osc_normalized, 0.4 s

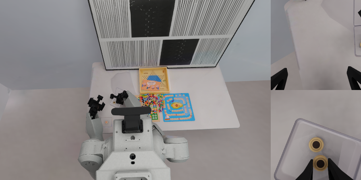R 516 158 16, 8 48 -87, 99 -15 0, 23. L 467 312 169, 78 -1 -63, -35 -85 -41, 89. Camera -81 -17 1420, 46 -1 -89, -4 -100 -2

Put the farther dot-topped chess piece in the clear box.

[-0.001, -0.004, 0.004, -0.005, 0.004, -0.002, 0.20, 0.000, 0.000, 0.000, 0.000, 0.000, 0.000, -0.08]
